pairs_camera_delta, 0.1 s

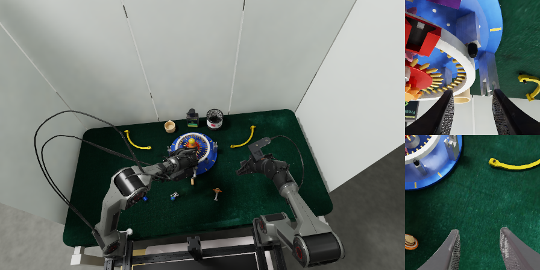R 188 116 948, -24 2 97, 89 -40 23, 37. L -114 91 1057, -26 -1 97, -90 36 -24, 36. Camera 1051, -1 -53 -85

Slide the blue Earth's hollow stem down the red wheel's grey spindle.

R: position x=+0 y=+0 z=+0 rotation rx=+0.1 ry=+0.0 rz=+0.0 | L: position x=+1 y=+23 z=-15 rotation rx=-1.3 ry=+0.3 rz=-18.4 grip=+1
